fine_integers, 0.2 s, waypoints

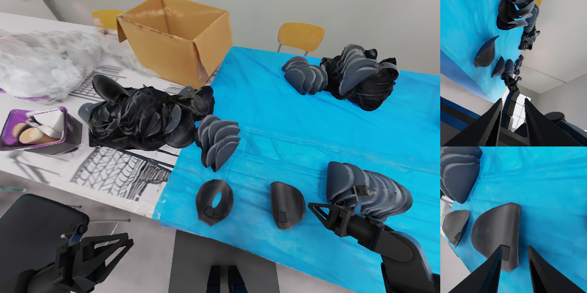R 281 -272 80, 56 49 -67, 5 -82 -57, 33. L 195 234 182, 52 -82 -23, 39 -1 92, 29. Base. Camera 216 25 569, 50 0 -87, 0 -100 0
28124,-27150,8001,-24304,1755,-7631,3338,19496,23355,18208,16232,7849,1696,2919,0,0,0

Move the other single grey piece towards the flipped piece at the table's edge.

28018,-27216,7861,-24316,1789,-7591,3400,19502,23342,18223,16219,7844,1700,3018,0,0,4
